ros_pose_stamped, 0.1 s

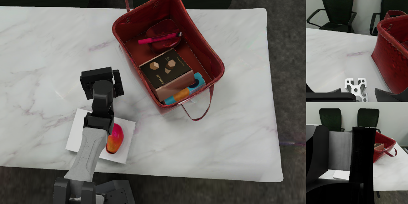R 395 -147 103, 85 -11 -51, -13 -99 0, 74. Camera 29 -213 1207, 22 -7 -97, -30 -95 0
pose: {position: {x: 0.3954, y: -0.1471, z: 0.1032}, orientation: {x: 0.868, y: -0.056, z: 0.493, w: 0.034}}
gripper: {position: 0.0740}

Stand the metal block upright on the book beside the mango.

pose: {position: {x: 0.3985, y: -0.1446, z: 0.1029}, orientation: {x: 0.865, y: -0.047, z: 0.498, w: 0.026}}
gripper: {position: 0.0737}
